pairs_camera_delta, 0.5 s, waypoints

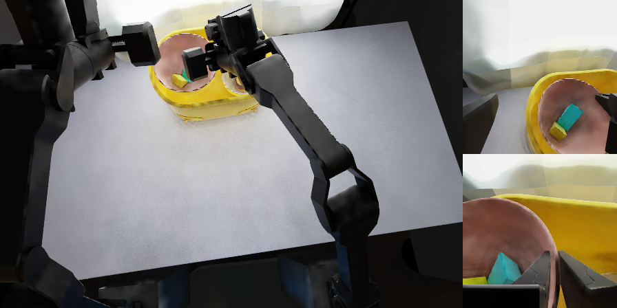R -44 -244 689, -46 -45 76, 88 -38 30, 4. L -197 -211 531, 17 -59 79, 98 0 -21, 85. Camera 757, 0 -27 -96

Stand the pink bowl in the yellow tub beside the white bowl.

R: position x=-1 y=+6 z=+31 rotation rx=-0.9 ry=+0.5 rz=-0.9 grip=-4 | L: position x=+0 y=+0 z=+0 rotation rx=+0.0 ry=-0.1 rz=-0.1 grip=+1
